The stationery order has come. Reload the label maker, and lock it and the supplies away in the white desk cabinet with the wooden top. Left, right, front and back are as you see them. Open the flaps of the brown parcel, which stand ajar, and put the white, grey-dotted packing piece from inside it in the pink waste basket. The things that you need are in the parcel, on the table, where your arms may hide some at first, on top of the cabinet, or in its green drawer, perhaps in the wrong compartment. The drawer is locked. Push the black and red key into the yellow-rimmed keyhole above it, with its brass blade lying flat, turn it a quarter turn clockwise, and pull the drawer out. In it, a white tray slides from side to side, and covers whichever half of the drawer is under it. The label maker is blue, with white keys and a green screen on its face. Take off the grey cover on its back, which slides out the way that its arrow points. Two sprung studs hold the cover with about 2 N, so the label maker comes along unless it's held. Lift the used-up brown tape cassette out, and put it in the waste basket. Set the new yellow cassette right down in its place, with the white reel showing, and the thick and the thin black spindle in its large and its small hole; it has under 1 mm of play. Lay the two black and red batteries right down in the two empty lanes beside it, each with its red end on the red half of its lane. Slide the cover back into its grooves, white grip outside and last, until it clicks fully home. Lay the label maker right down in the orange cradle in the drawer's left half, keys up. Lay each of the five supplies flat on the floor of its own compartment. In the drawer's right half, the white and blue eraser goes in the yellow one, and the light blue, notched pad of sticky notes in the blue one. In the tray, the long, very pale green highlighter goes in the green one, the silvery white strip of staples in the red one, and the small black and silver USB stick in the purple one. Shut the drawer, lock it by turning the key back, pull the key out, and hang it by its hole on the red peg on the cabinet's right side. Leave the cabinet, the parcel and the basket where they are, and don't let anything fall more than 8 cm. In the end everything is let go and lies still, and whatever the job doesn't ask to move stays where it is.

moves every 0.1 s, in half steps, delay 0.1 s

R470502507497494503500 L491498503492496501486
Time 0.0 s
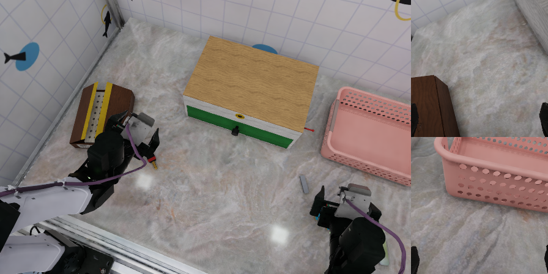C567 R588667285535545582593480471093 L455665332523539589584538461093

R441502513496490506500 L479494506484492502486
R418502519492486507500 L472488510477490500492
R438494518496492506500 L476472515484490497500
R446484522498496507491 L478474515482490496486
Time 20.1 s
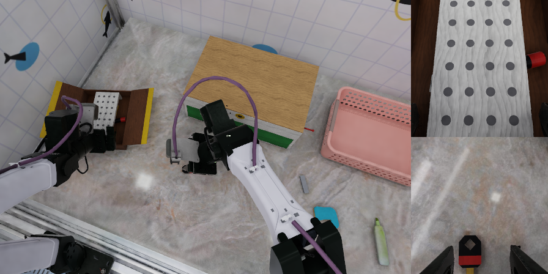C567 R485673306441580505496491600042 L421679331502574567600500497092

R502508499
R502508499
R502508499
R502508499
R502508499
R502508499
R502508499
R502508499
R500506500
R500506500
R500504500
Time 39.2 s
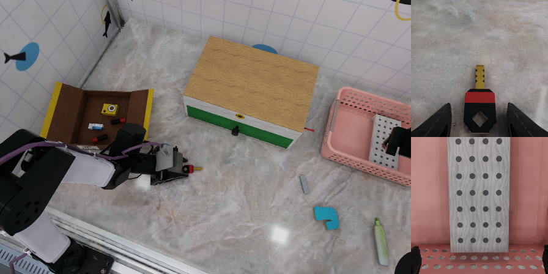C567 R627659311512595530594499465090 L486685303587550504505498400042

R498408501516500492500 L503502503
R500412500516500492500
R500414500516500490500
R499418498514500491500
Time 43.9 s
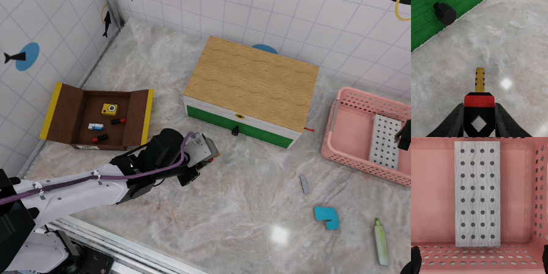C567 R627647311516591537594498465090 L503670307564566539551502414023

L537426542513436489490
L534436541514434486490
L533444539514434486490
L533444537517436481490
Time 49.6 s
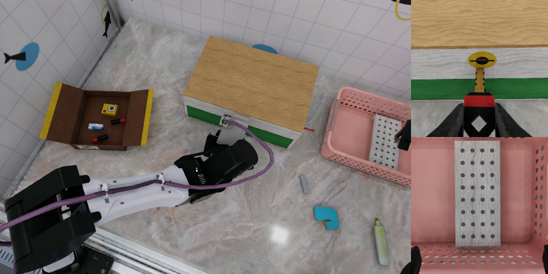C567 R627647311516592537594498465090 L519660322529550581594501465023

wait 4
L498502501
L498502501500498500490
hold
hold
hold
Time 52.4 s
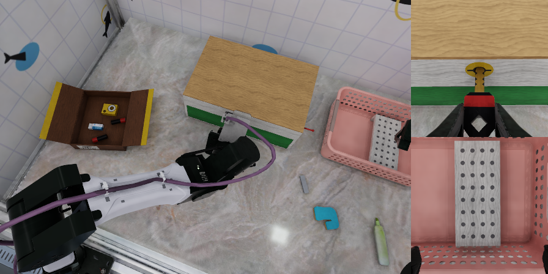C567 R627647311516592537594498465090 L520658323530550582594500466023

L499500504
L500502506
L502502510
L504502516
L504502516
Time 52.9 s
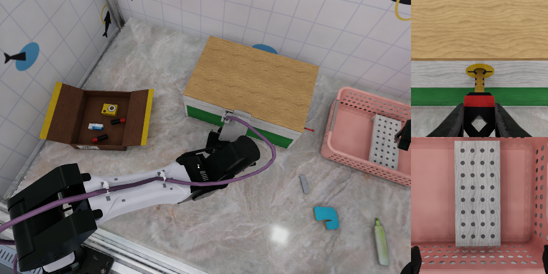C567 R627647311516592537594498465090 L520658324530550582594500466023

L506500517
L505498519
L505498519
L505498519
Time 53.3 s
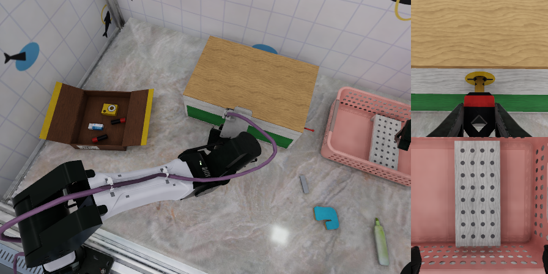C567 R627647311516592537594498465090 L521658327529550582594499467023

L505498519
L505498519
L504498516
L502500510
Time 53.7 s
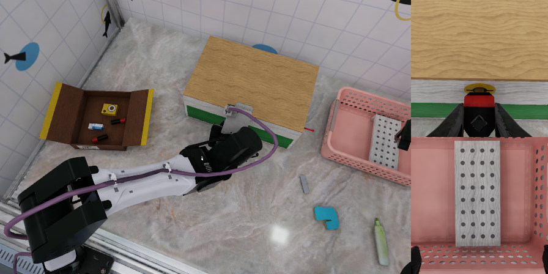C567 R627647311516592537594498465090 L522658329530549582594498467023

L500500506
L499498504
L499498504
L499500504
L499500504
L499498504
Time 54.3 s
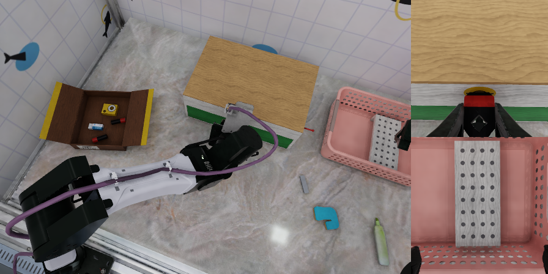C567 R627647311516592537594498465090 L522658329530550582594499467023

hold
hold
hold
hold
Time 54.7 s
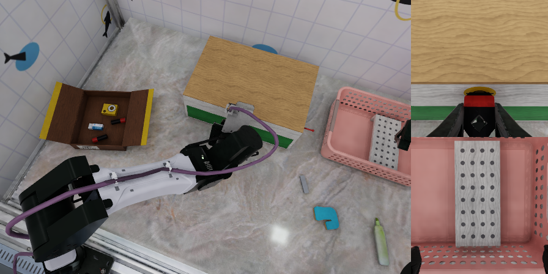C567 R627647311516592537594498465090 L522658329530550582594500466023

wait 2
L501498502507498514490
L501498502513498529490
L501498502517498541490
L501498502522498547490
L501498502522498549490
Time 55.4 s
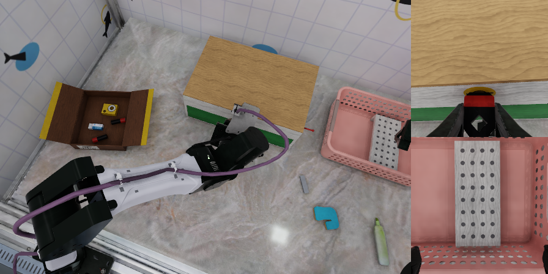C567 R627647311516592537594498465090 L522658329523550584593514466023

L501498502523498551490
L501498502521498552490
L503498501521500552490
L501498502520500550490
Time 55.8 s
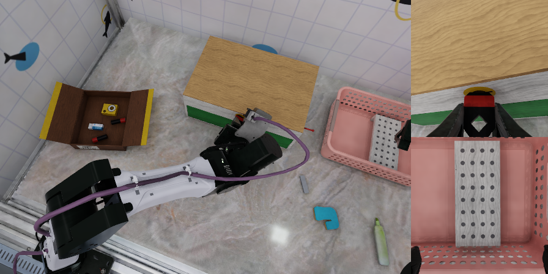C567 R627647311516592537594498465090 L522659329510546588586540469023

L503498501520500550490
L503498501520500550490
L503498501521500552490
L503498501520500550490
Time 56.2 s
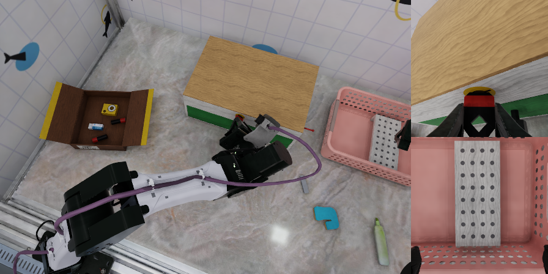C567 R627647311516592537594498465090 L522659329498537593570567475023

L503498503518500551490
L503498501520500550490
L504498501520500550490
L505498502520500548490
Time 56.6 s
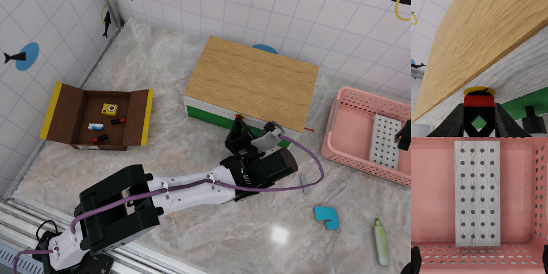C567 R627647311516592537594498465090 L522659329491528596552583481023

L505498502520500548490
L505498502520500548490
L504498501519500546490
L504498501518502544490
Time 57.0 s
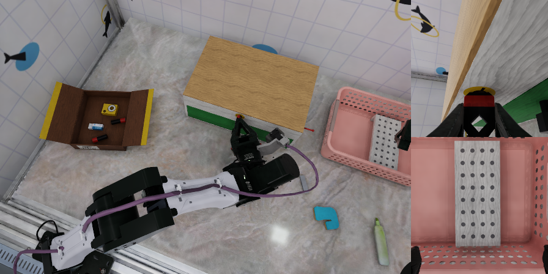C567 R627647311516592537594498465090 L522659329484513598524597492023

L505498502518502544490
L504496501516504545490
L504496501517506547490
L503496501511510536490
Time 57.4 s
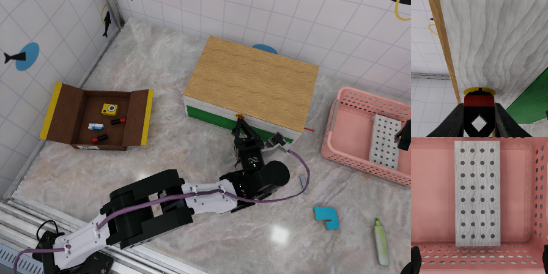C567 R627647311516592537594498465090 L523659329479501598506600500023

L503496501507510525490
L504496501504510518490
L505496502502508512490
L505498502501508508490
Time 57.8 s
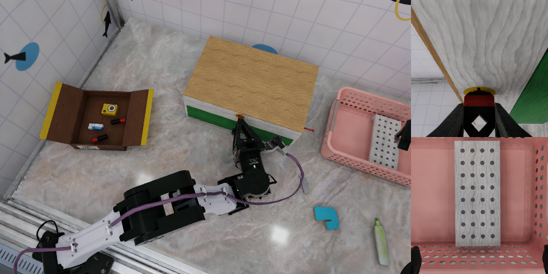C567 R627647311516592537594498465090 L522659329481496598495600503023

L505498502500508506490
L505498502501506504490
L504498501501506504490
L504498501501506504490
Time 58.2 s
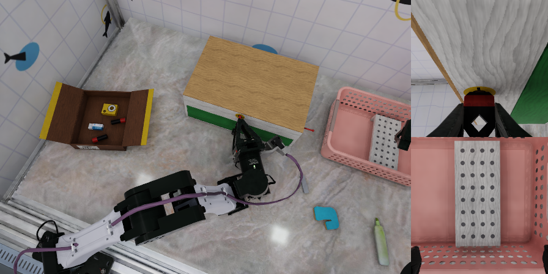C567 R627647311516592537594498465090 L522659329481496598493600503023

L504498501
L504498501
L504498501
L504498501
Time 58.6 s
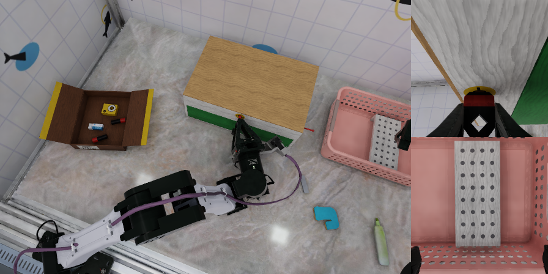C567 R627647311516592537594498465090 L522659329482495598492600503023

R472506493501500497500 L504498501500504500524
R445510484502498493500 L504498501500504500524
R423508477505500490500 L504500499499502498517
R443484502512500487500 L504502488
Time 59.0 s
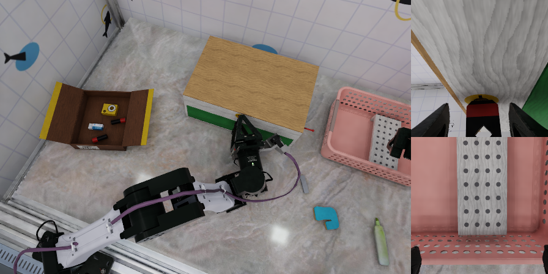C567 R622652306514593533594498465090 L522659331484494599492600504045

R447478513519500482492 L506502481
R451490511519504482492 L503502484
R435508496513504483495 L502498487
R453500506512504485500 L500496489
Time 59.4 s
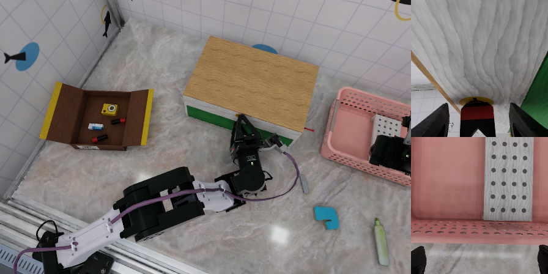C567 R610652304518591537595494468083 L522660331484495599491600504046

R454494515516504486495 L484494468496502506500
R454496513518506485495 L468494446495506515500
R441504500515506484500 L456492427493510522500
R449498506514506486500 L472486442497508514500
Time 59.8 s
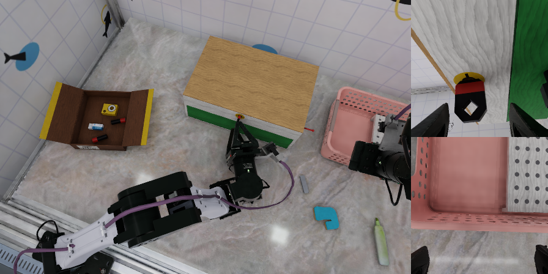C567 R600654302523589540595490469078 L519661325488497599484599501046

R447496511519506487494 L467472463495506504500
R447498511520508486494 L458462483495504498500
R436506504522508485500 L444454486492504496500
R451498511519506487500 L462464495494502494500
